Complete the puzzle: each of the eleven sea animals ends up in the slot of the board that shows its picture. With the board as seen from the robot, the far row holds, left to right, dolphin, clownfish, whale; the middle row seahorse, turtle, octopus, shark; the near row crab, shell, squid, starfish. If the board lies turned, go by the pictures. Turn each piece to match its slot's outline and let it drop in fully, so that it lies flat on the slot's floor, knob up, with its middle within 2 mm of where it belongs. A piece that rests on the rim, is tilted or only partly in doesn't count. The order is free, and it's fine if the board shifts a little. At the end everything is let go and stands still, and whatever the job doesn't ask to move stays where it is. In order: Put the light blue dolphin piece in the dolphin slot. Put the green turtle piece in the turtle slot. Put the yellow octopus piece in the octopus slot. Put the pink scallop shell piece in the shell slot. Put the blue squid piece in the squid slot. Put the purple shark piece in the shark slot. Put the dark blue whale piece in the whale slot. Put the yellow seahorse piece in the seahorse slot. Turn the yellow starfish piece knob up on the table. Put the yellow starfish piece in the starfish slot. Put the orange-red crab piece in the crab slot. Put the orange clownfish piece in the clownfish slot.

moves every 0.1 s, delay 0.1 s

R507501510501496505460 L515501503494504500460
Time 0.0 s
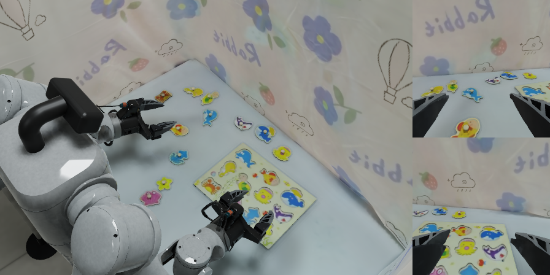C552 R536743382565526571573501432079e436722283 L473743459584525548549500413079e354722383

R514502521503491510460 L529502506488508499460
R516498518503493506462 L526496509492507498461
R518498517501494506481 L526498510493506500480
R518501523501492510493 L532501509491507501492
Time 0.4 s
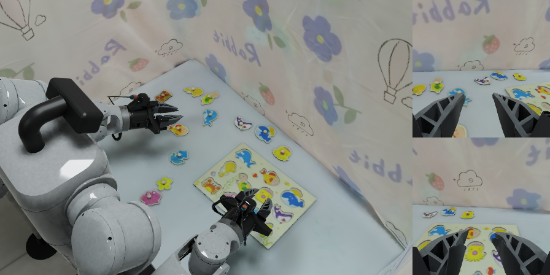C552 R539745390553533579579515441028e448728287 L483745461588533534540486410028e361729393

R519497520501493507500 L529498508493506500500
R518498519500494506500 L530499507493505502500
R517500522499494507500 L534501506492506504500
R518500524499493507500 L538499507492506503500
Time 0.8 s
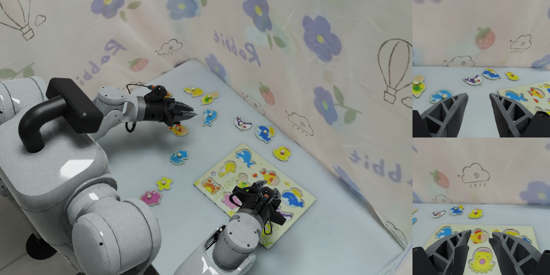C552 R546746398540539583582524449028e462734293 L496746463589540522533476409027e373736404

R512498517500495504500 L525498505495504501500
R514499518498495504500 L526499503496504502500
R515503525495494506500 L532504502496504505500
R520500528495493506500 L538501504496504505500e536500533
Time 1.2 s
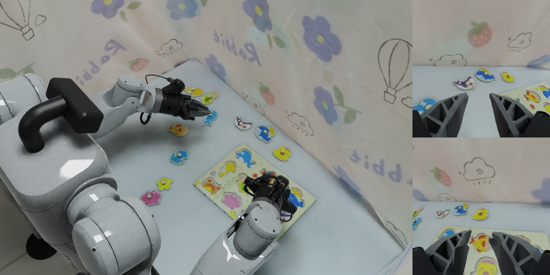C552 R552747406530545584584530454028e476735300 L508748465588546513529470409027e385738414

R513498520498495504500e537493510 L525500502497503504500e521497526
R515500520495497501500e536490509 L524502502500502505500
R516506524491496501500 L532506500501503507500
R518502529491494501500 L538504499501503508500
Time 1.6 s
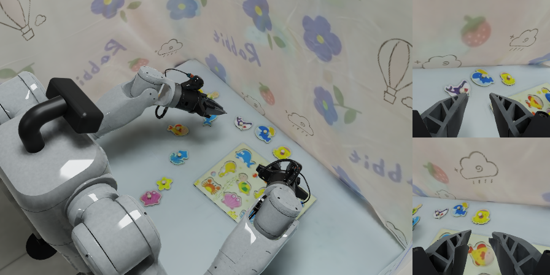C552 R557749416522553582585531457028e491733307 L519750466584553509528471409027e397738423

R513500519495496500500 L525501500501502505500
R512500517493498497500 L525502497504502506500e520490522
R512506520488498495500e530483518 L530508497507502511500e523482534
R511502522490497494500e530481516 L529506494507503510500
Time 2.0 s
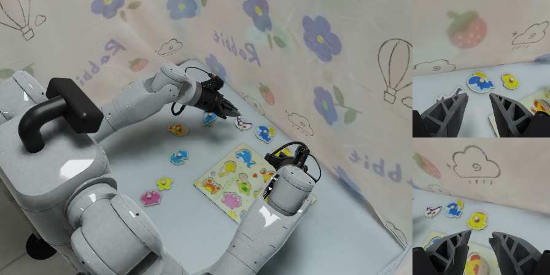C552 R562751424520562575587524457028e503728315 L531752465577563510530478407027e409734432

R510503516488497492500 L525505494509503510500
R508505514486497490500 L523509492512504513500
R504503512485497490500 L520507490513506514500e528465535
R503504507485497490500e535463506 L515506491513506515500
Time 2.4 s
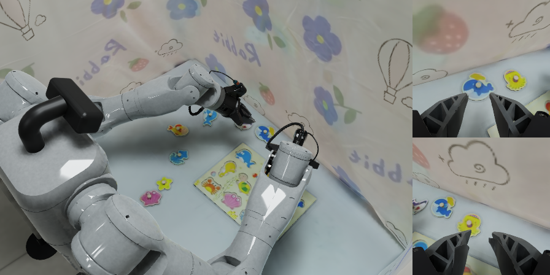C552 R565753430525573564591506458028e515718320 L540755461566573515527496404027e420723444

R503503502484496489500 L509505494513507515500
R501503500483496489500 L506504491511508515500
R499501498483495491500 L499503495509510515500
R499501495483495492500 L496501496508512514500
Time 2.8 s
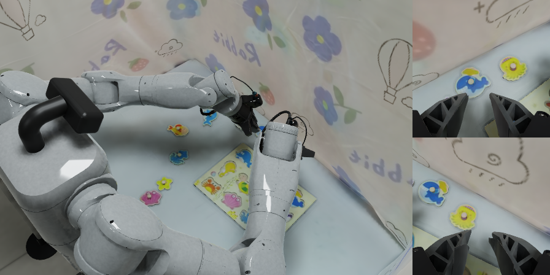C552 R563755431531582547592485465028e526702324 L542758456551584518514513402027e430706454

R500499491483494493500 L492500501507512513500
R497499489483492494500 L490499500505514513500
R498497485484491496500 L486497505503515512500e511444512
R496497484484490498500e507445518 L484495507502515511500
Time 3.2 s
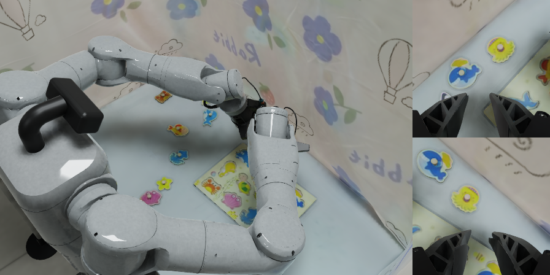C552 R560757426531590530594474480028e533683330 L538759453538592512490517402027e436687460

R497495481486489500500e504448513 L482494511501515511500
R498493479488488502500 L482494509499515510500
R500493477490487504500 L482493512499515509500e506457498
R499494478492486507500e498464501 L481492512499515510500e508457494
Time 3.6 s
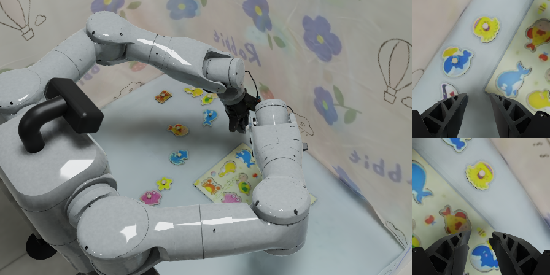C552 R557756419523595520597476500028e534668334 L531757455528596503468512406027e438672462

R504492478493487507500e496462503 L480490519501515510500
R510489477493487506500 L482490518500514509500
R514488481493487507500 L486496517500512507500
R518488482493487507500 L491502515500510504500
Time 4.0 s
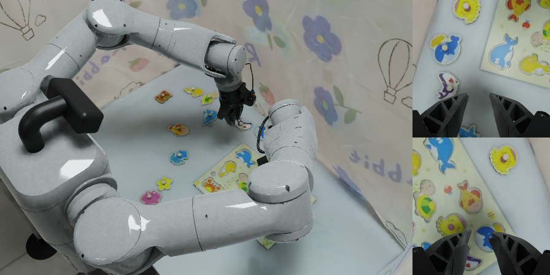C552 R557753409505599512597493525028e532655335 L523754460514599495445504417027e441660459

R499493492495488504500 L492505513499508503500
R478501500496489502500 L492505511499507503500
R472504503497491503500 L495503509500505502500
R473504502499492501500 L492506512500507501500
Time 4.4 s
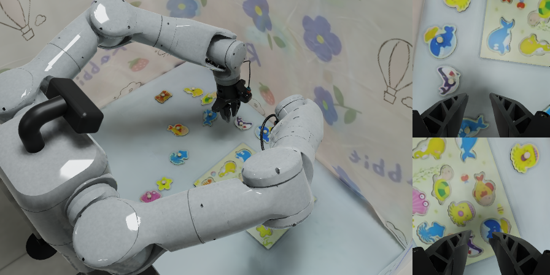C552 R552752408498600506592500540028e531651338 L520755464510599493436500423027e442659459

R469504503500491500500 L487510516501510501500
R463504503499491500500 L483513520501511502500
R477502503499494500500 L489508513500507502500
R475503504500493500500 L491507512501506501500
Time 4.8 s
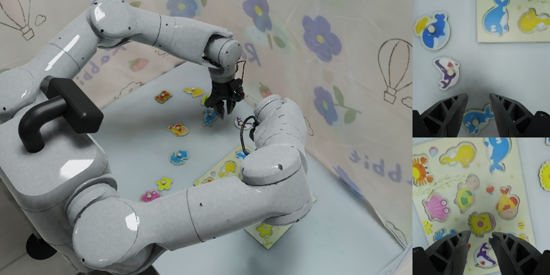C552 R540754409497600505587500550028e530650339 L516759471507599492426500433027e441660459

R470504504500492500500 L490508513501510501500
R462505504499490500500 L486510515501511502500
R476503503500494500500e496494508 L491507511501507501500
R475503502500494500500e496494509 L493506509501507501500
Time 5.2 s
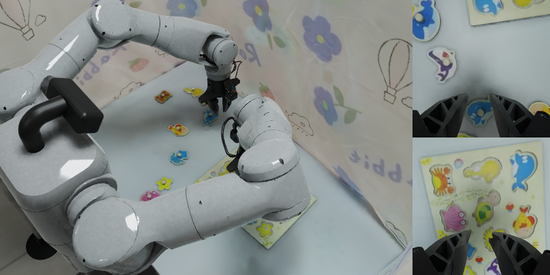C552 R530755410497600505581500558028e530650341 L512761475505600493418500443027e441661460

R472504502499492499500 L492507509501510501500
R463506503499490500500 L491508511502511501500
R476504503500494500500 L493506507501507501500
R475504502499494500500 L494505506501507501500
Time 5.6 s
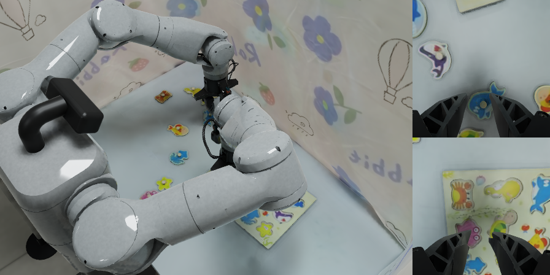C552 R517757412497600504574500567028e528649346 L510764479503600494410500456027e441662460

R469505503499492500500 L494506507501510501500
R461506503499490501500 L493506508501511501500
R475504502500494500500e492495514 L495504505501507501500
R475505502500494500500e491494516 L496504504501507501500
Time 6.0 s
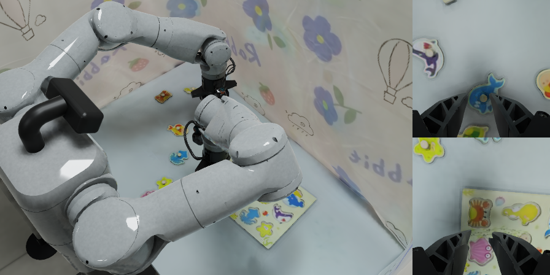C552 R505759413496600503567500574028e526649351 L508766481502600495405500468027e441663460

R472506502499492499500 L496505504501511500500
R464507502499490500500 L495506505501512500500
R475505502500494500500 L496504504501507501500
R476505502499494500500 L497504503501507501500
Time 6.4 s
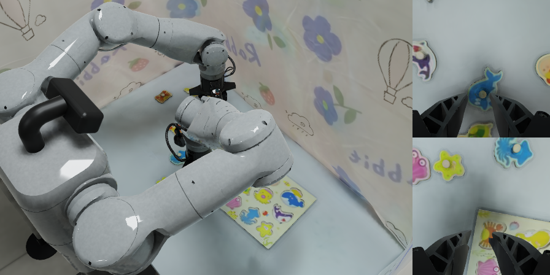C552 R494761414497600502559500581028e522648358 L506767483501600496402500482027e441664460

R473506503499493499500e486497520 L497504502501510500500
R472506503500492500500e485496521 L497504503502509500500
R479505501500493499500 L497503502501507500500
R490503500500497499500 L499501501500504500500
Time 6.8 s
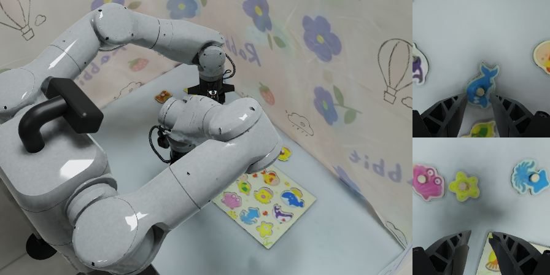C552 R485763415498600502551500586028e519648363 L505769484500600498400500494027e441664460

R490503500499496500500 L499501501501504500500
R489503501499495500500e490495511 L499501502501506500500
R488503501500496500500e489494511 L500501501501506500500e498504502
R493502501500497499500 L500501501501505500500
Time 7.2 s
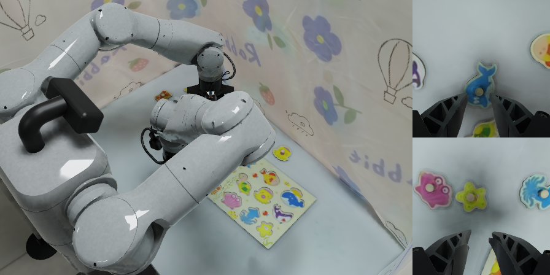C552 R481764416497600501546500589028e516648367 L505769485500600499400500501027e441664460

R494502500500497499500 L500502498499504500500
R494502500500497500500 L500502499500504500500
R493502500500496500500 L500502500501503500500
R492502500500496500500e491496508 L500502499500504500500
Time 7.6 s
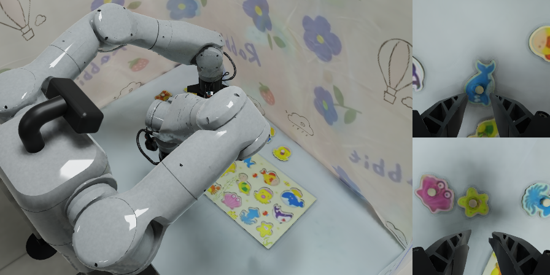C552 R478765416498600501543500590028e514647369 L505770485500600500400500507027e440665460

R495502500e493496506
hold
hold
hold
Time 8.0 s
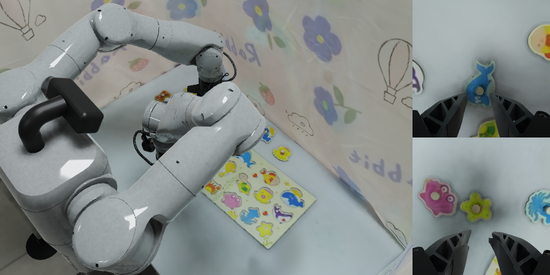C552 R477766416498600501540500592028e511646372 L505770485500600500401500510027e440665460

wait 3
R493502501499496500500
R487504502499492499500
R486505501500491499500
R491503500500495500500
R492503499500494500500
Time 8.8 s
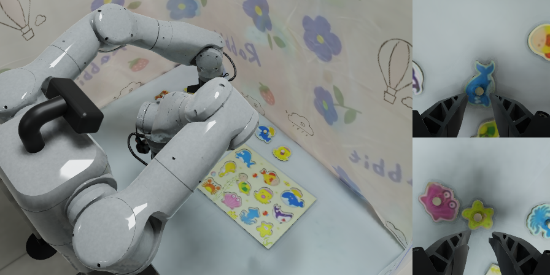C552 R473767417499600501531500595028e508646374 L505770485500600500401500510027e440665460

R492503500500492500500
R492503499499492500500
R495503500499494500500
R496504500500492499500
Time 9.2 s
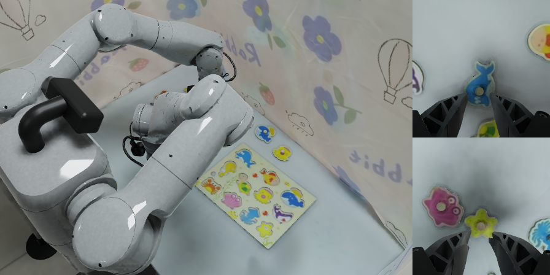C552 R470768417499600500521500598028e506646377 L505770485500600500401500510027e440665460

R496505500500490499500
R497505499499491499500
R500502500500496499500e502505501
Re505505498
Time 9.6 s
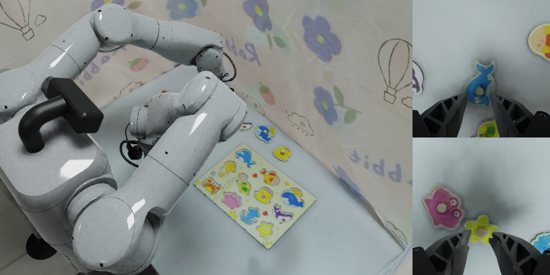C552 R469770417501600501509499600028e504647378 L505770485500600500401500510027e440665460

R497500499
R498500499
hold
hold
hold
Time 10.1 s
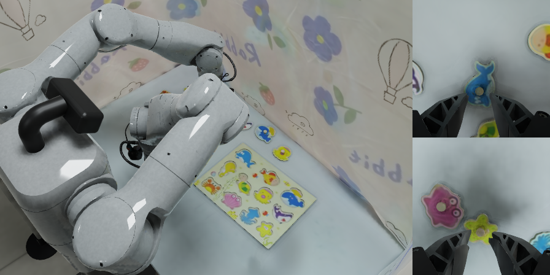C552 R468770417500600501510499600028e504648378 L505770485500600500401500510027e440665460

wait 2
L499501500496494500500
L498502500492489501500
L499503502491487500500
L501504501491487499500
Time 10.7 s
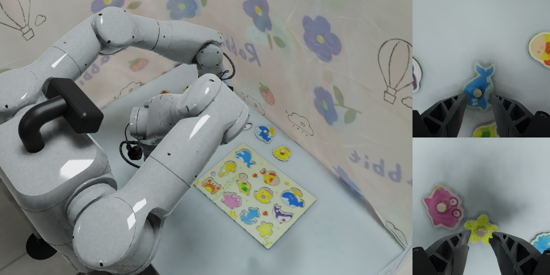C552 R468770417500600501510499600028e505648378 L504771485500600491400500498027e441669460

L500503500491487499500
L500503501491487499500
L500506501495493499500
L500509501
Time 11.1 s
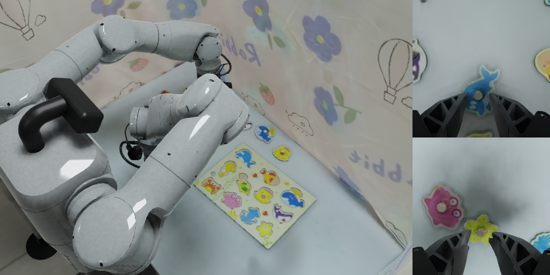C552 R468770417500600501510499600028e505648378 L504772485504598480401500483027e441674460

L501507499499500500493
L501505499500500500493
L500503499
L500502499
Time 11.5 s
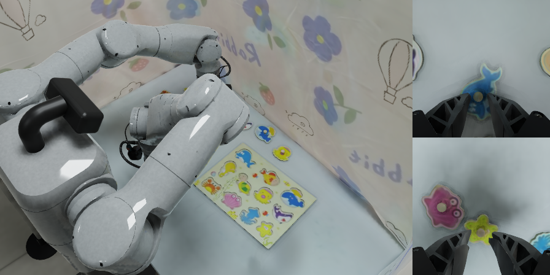C552 R468770417500600501510499600028e505648378 L505775484504598480402500483020e441677459

L500501501500499500480
L500500500500499500480
L500500500500500500490
L500500500499500500490
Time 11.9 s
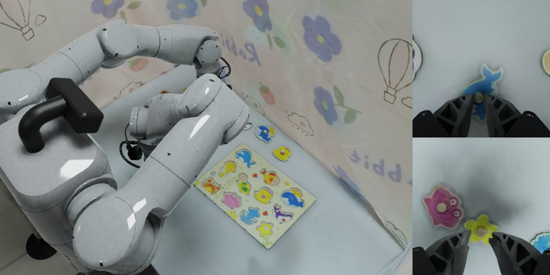C552 R468770417500600501510499600028e505648378 L505775484504598480402500482011e441677459

L500500500499500500490
L500492499
L500484499
L507477490500495500490
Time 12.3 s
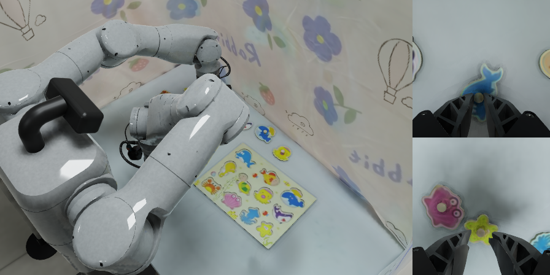C552 R468770417500600501510499600028e505648378 L504773484504598479402500482011e441674460

L515474480500490500490
L520480471500491499490
L521488470500492499490
L520492469499492500490e502498498
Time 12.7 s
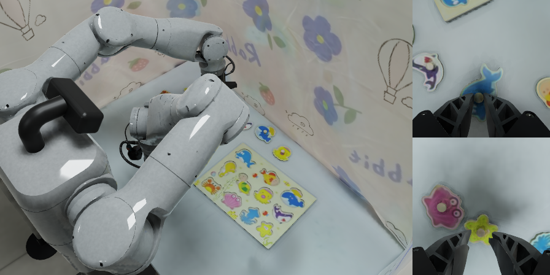C552 R468770417500600501510499600028e505648378 L511766475506598481405500467011e440668461

L521494469499492499490e504501497
L521496466498492499490
L520498468499492500490
L522498469500492499490
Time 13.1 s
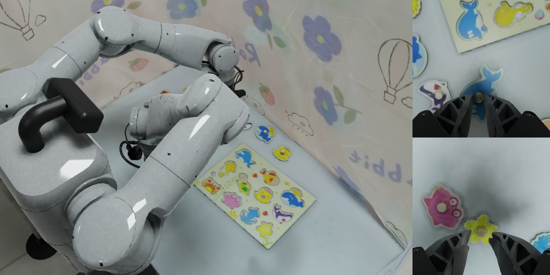C552 R468770417500600501510499600028e505648378 L519764462509598482411500455011e442667459

L521500469500491499490
L517501472499492500490
L515504475498491499490e504511497
L514505478497490497490e500513500
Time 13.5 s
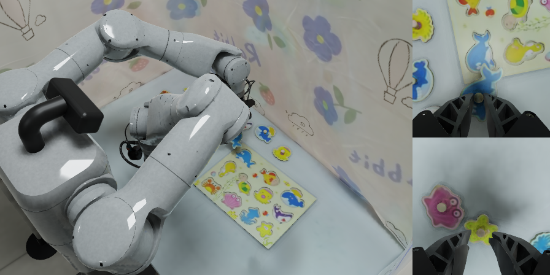C552 R468770417500600501510499600028e505648378 L526765452512598484418501443011e446668456

L511503481496493497490
L508503486497493497490
L508504488498491497490
L506505488498492498490
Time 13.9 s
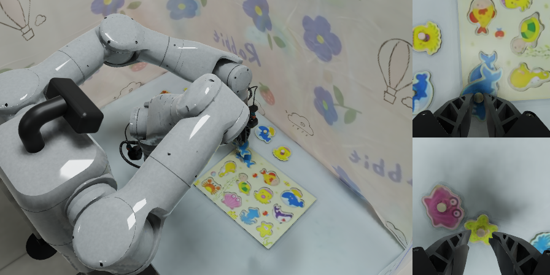C552 R468770417500600501510499600028e505648378 L530767446519597483426503433011e445672457

L505505490498492497490
L504505493497492497490
L503505493497493498490
L503503495498495498490
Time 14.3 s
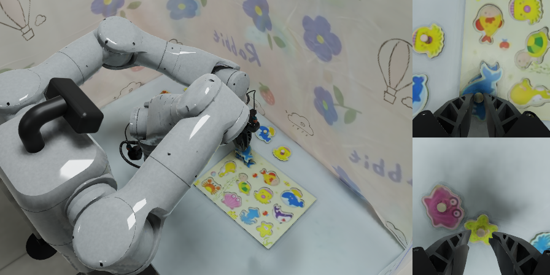C552 R468770417500600501510499600028e505648378 L532769443524596484434504425011e443675458

L502504496498493497490
L502505498498489496490
L501505496498492497490
L500502496498497499490
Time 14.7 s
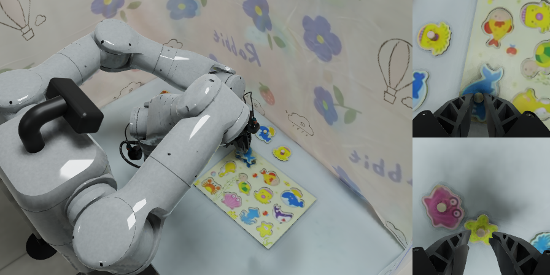C552 R468770417500600501510499600028e505648378 L532771442530594486443506418011e441678460

L501500498
hold
hold
hold
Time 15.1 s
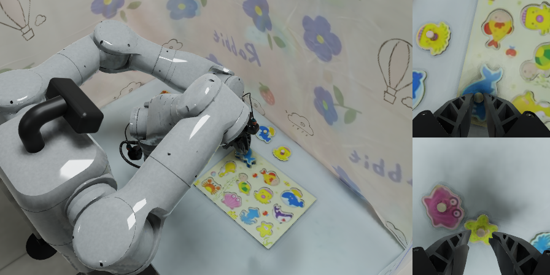C552 R468770417500600501510499600028e505648378 L532771442530594485443505418011e440679460

hold
L500500499500502500490
L500500498501503501490
L500502500
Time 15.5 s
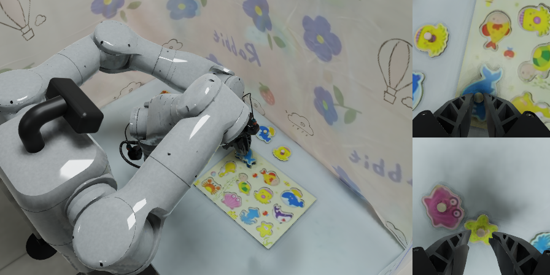C552 R468770417500600501510499600028e505648378 L532771441529594484442505419011e440679460

L500504501
L499505502
L498506501
L497504501
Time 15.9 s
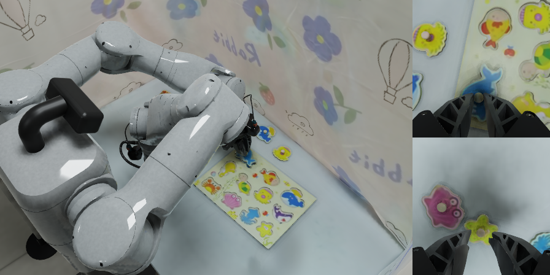C552 R468770417500600501510499600028e505648378 L532772441529594485441505419011e441679459

L496503501
L497502501500500500516
L498501501500501500516
L499501501500501500512
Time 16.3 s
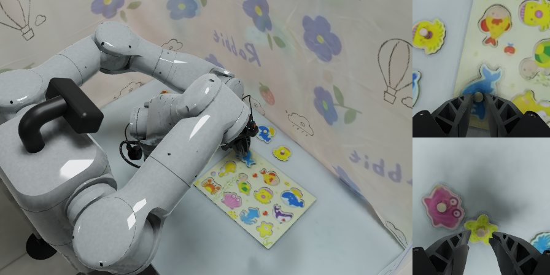C552 R468770417500600501510499600028e505648378 L532773442529594485441505419019e440679460

hold
hold
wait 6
R501507499 L500493500498500501500
R503513499 L499487499495500503500
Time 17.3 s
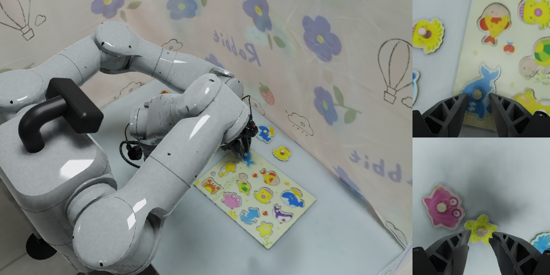C552 R468771417500600501510499600028e505648378 L531772441528594483441503420025e441678459

R503514499499500500493 L498486506499507504500
R500511500499500500493 L497489511503514505500
R500506500e505510500 L494492518505517505500
R500503500e506508498 L492494523506517504500
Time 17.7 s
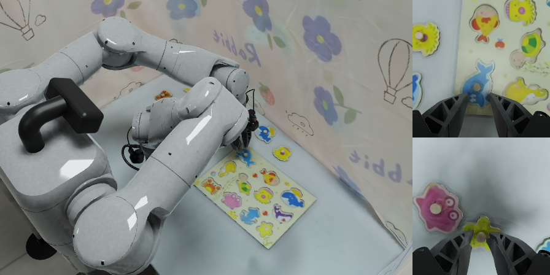C552 R469774417500600500510500600022e505651379 L530768444519596479430499429025e444674458

R498501500500501501479 L490496526506516504500
R499501500500500501479 L490496525506517504500
R500500501500500500490 L490497526507517503500
R500500501500500500491 L490497526507516503500
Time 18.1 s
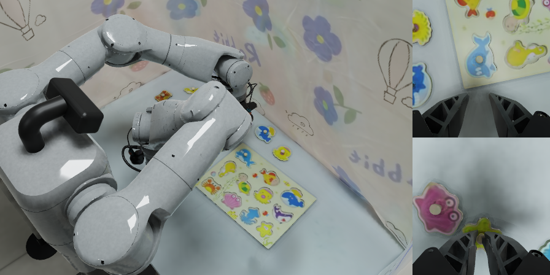C552 R469775417500600500510500599011e506653378 L525766455508599485412500453025e447670455

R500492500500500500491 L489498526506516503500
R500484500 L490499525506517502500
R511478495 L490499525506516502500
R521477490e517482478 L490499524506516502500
